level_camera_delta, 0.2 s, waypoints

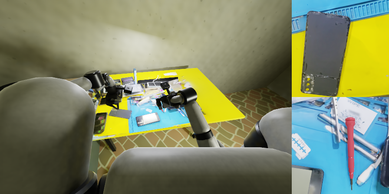R 117 494 442, -24 79 56, 91 -1 40, 89. L -162 469 417, 18 98 -1, -4 -1 -100, 89. Base. Camera 626, 0 71 70, 100 -1 0

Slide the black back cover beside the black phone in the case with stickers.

R500500500500500500500 L500500500500500500500 B510501498
